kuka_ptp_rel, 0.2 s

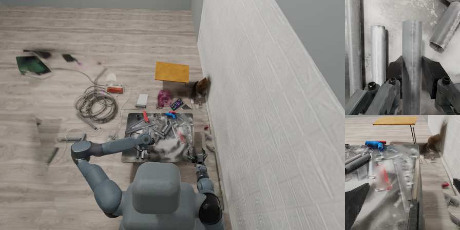R joints -102 70 30 127 15 -12 2, 409 -211 119, 94 14 -32, 15 -99 -1, 101. L joints -11 -45 68 -109 -138 13 -70, 466 137 52, 32 2 -95, 6 -100 0, 23. Camera -81 -47 1403, 51 1 -86, 3 -100 1

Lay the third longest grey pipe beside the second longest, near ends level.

L: PTP_REL {A1 1.86, A2 2.00, A3 1.75, A4 -2.74, A5 3.57, A6 -2.16, A7 0.86}
L: GRIP(12.1)
